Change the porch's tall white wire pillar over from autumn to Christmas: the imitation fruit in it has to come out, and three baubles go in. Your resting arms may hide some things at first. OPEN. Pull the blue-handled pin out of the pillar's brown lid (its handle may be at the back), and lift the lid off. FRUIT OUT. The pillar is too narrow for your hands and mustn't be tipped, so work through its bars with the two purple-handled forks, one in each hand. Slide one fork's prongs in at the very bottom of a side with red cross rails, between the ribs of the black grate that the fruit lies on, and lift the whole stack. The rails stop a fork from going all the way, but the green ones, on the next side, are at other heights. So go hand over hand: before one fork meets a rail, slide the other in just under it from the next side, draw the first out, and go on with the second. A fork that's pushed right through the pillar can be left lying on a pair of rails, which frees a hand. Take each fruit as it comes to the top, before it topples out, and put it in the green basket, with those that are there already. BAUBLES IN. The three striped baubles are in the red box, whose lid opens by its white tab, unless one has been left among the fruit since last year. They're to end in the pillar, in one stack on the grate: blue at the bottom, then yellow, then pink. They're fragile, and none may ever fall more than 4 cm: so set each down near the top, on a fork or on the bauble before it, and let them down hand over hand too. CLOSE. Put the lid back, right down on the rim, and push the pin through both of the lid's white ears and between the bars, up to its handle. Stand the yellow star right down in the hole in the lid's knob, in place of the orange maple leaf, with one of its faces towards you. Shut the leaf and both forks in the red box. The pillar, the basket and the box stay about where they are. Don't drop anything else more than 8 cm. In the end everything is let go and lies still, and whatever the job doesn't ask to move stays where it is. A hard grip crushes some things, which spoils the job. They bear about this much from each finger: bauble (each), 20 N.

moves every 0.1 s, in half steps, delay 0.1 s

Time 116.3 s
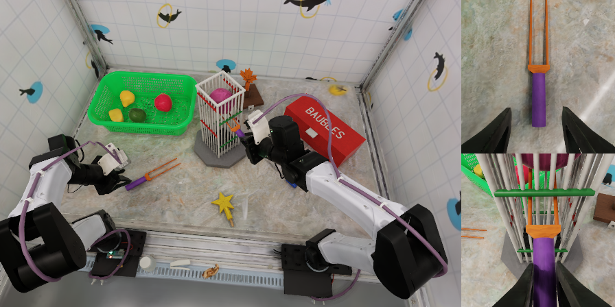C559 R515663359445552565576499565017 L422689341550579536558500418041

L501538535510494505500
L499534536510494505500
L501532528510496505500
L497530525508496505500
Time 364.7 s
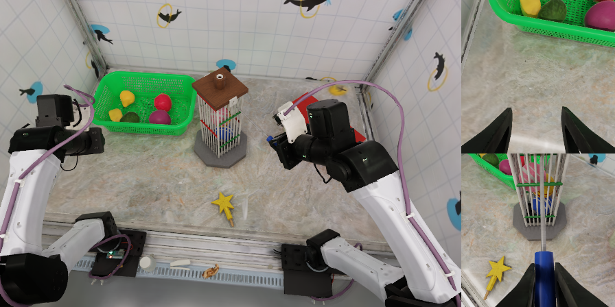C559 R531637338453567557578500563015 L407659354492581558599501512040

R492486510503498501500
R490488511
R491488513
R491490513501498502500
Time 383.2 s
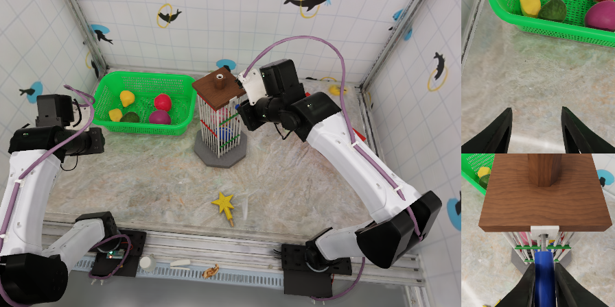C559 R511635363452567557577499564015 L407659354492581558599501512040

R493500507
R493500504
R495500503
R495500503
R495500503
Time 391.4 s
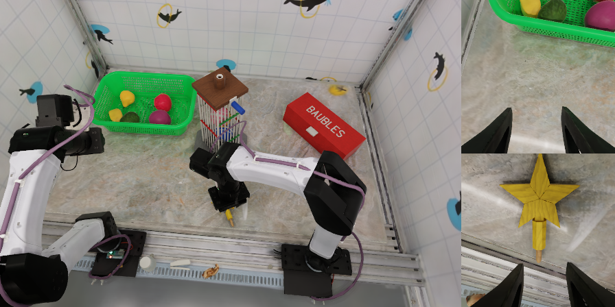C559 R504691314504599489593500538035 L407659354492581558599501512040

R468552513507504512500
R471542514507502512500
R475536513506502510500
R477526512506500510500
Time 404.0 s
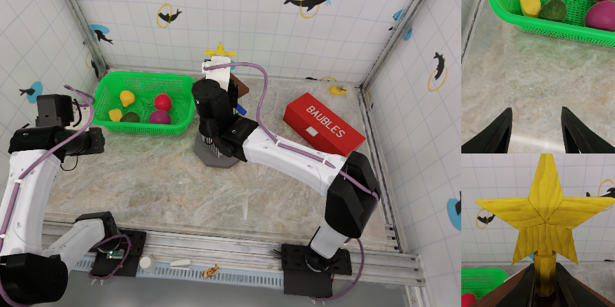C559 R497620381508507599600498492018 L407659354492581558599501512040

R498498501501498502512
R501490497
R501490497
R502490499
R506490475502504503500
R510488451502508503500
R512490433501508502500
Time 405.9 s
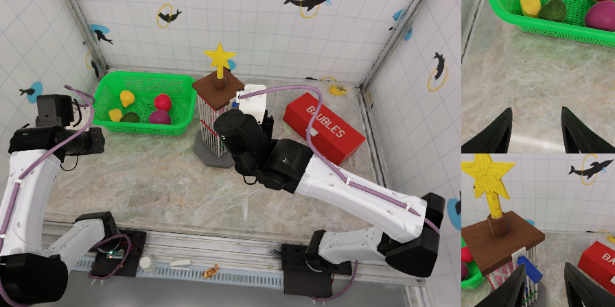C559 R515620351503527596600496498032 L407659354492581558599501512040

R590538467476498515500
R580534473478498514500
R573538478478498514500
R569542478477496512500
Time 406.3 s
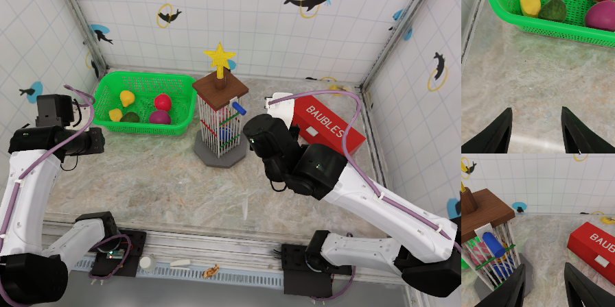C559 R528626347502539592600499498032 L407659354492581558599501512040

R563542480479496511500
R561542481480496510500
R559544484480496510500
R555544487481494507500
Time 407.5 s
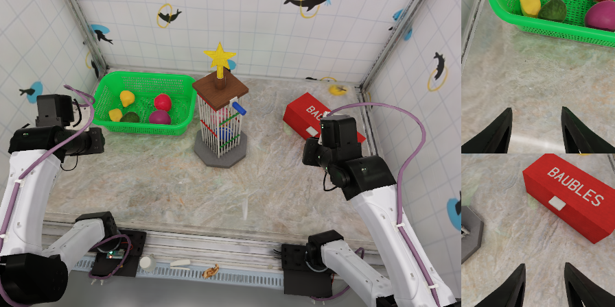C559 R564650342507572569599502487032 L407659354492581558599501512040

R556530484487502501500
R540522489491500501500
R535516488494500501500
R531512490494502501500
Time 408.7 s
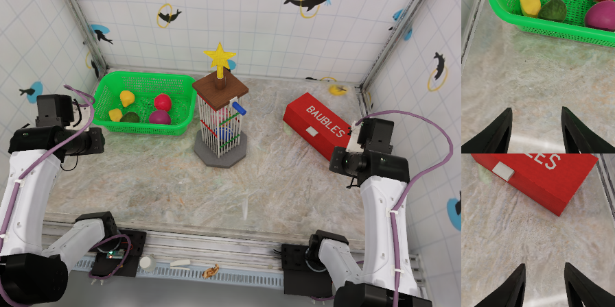C559 R583660336514584552596500474032 L407659354492581558599501512040

R510492501
R505490504506498499500
R499488506506498499500
R499488506506498499500
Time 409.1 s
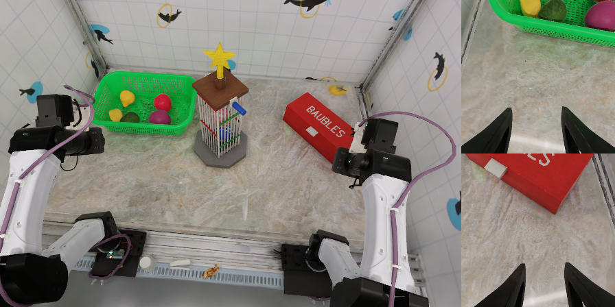C559 R585661336515585550596500472032 L407659354492581558599501512040

R499486506509498499500
R499484506511500498500
R499484506511498498500
R499486506509498499500
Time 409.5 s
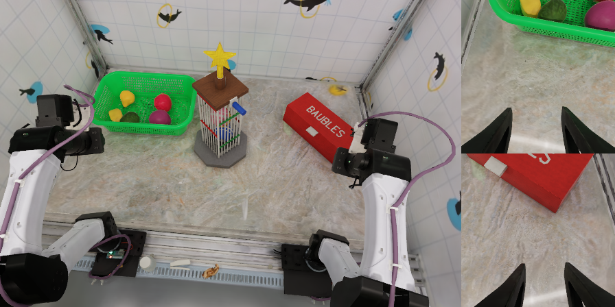C559 R585661336514585550596500473032 L407659354492581558599501512040

R501490506506500499500
R500494507
R503494508
R503494508
R504494507
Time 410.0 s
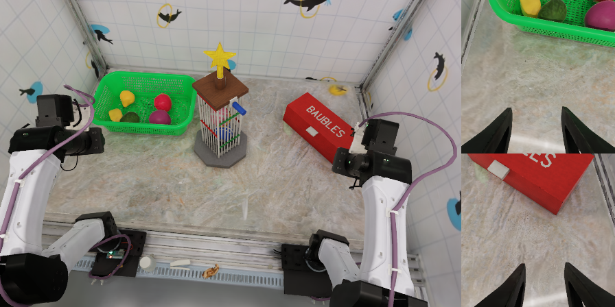C559 R584660336514584552596500473032 L407659354492581558599501512040

R503496505
R502496503
hold
hold
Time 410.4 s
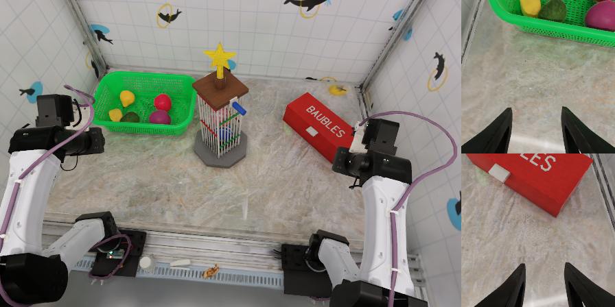C559 R584660336514584553596500473032 L407659354492581558599501512040

hold
hold
hold
hold
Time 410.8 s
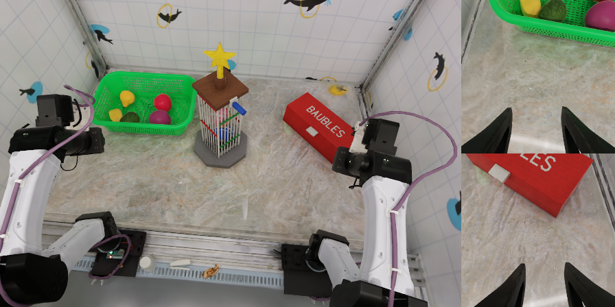C559 R584660336514584553596500473032 L407659354492581558599501512040

hold
hold
hold
hold
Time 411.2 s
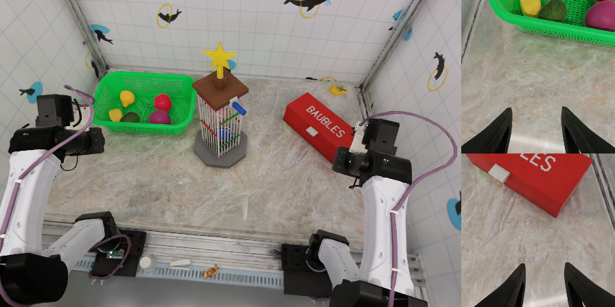C559 R584660336514584553596500473032 L407659354492581558599501512040

hold
hold
hold
hold
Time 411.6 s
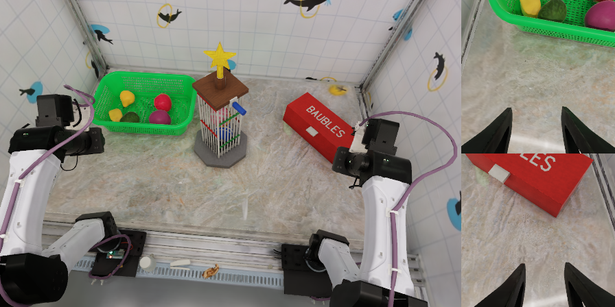C559 R584660336514584553596501473032 L407659354492581558599501512040

done
